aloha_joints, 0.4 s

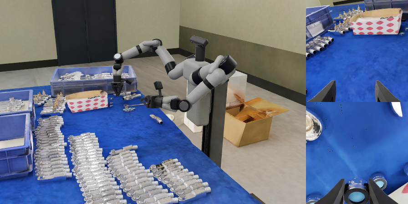R joints 29 135 31 -95 4 -59 -42, 425 -377 67, 3 12 -99, 52 85 11, 22. L joints 0 124 -17 -140 70 -47 -21, 406 166 202, 53 -84 -10, -83 -50 -23, 37. Camera 910 1703 780, -32 -88 -34, -94 34 0
[-0.004, 2.157, -0.290, -2.449, 1.215, -0.825, -0.358, 0.41, 0.498, 2.355, 0.534, -1.664, 0.078, -1.030, -0.737, 0.25]

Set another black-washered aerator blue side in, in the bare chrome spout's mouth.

[0.029, 2.103, -0.285, -2.462, 1.290, -0.818, -0.514, 0.41, 0.376, 2.206, 0.515, -1.819, 0.145, -1.042, -0.778, 0.12]
